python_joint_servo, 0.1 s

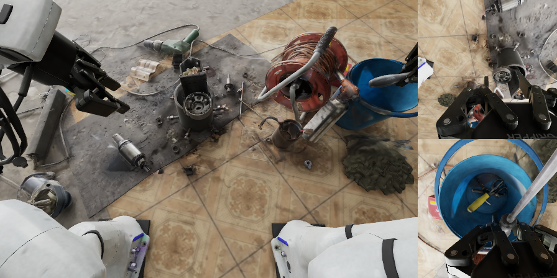R joints 20 3 -51 -122 4 123 -114, 467 -565 235, 1 2 -100, -98 18 -1, 26. L joints -29 -61 15 -154 0 109 41, 289 186 381, 14 -31 -94, 88 48 -2, 58. Camera 67 -5 705, 38 2 -92, 2 -100 -1
right.servo_j([0.346, 0.049, -0.898, -2.130, 0.074, 2.151, -1.997])
right.gripper.move(0.026)
left.servo_j([-0.506, -1.070, 0.268, -2.695, -0.006, 1.899, 0.707])
left.gripper.move(0.058)

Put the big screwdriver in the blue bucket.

right.servo_j([0.276, 0.303, -0.823, -2.121, 0.288, 2.301, -2.136])
right.gripper.move(0.000)
left.servo_j([-0.494, -1.093, 0.259, -2.714, 0.010, 1.912, 0.685])
